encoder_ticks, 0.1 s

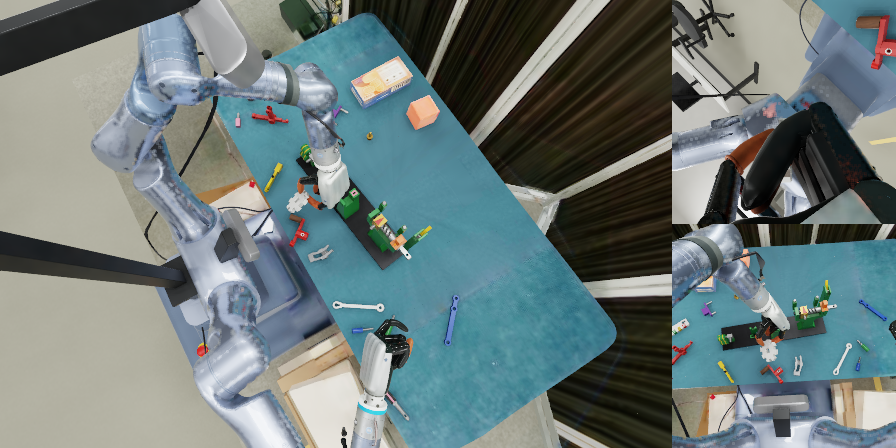R joints 9 -56 2 -73 53 -110 -233, 301 -356 301, 73 12 -67, 13 94 31, 16, tips -34 96 111, -58 111 138, -43 77 79, -57 76 66, -73 78 56. L joints -136 -61 40 -76 150 62 -118, 258 47 271, -78 30 -54, 20 -71 -68, 9, tips 11 98 113, 34 114 138, 30 83 80, 44 81 69, 59 84 56. Camera 197 -224 1051, 12 20 -97, 87 -50 0
2146,1409,2068,1220,2646,795,-606,16,-34,96,111,-58,111,138,-43,77,79,-57,76,66,-73,78,56,503,1359,2504,1189,3750,2748,702,9,11,98,113,34,114,138,30,83,80,44,81,69,59,84,56

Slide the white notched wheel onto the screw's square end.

2146,1409,2068,1220,2646,795,-606,22,-34,96,110,-57,110,137,-43,77,79,-57,76,66,-73,78,56,494,1353,2507,1200,3754,2756,697,0,11,98,113,34,114,138,30,83,80,44,81,69,59,84,56
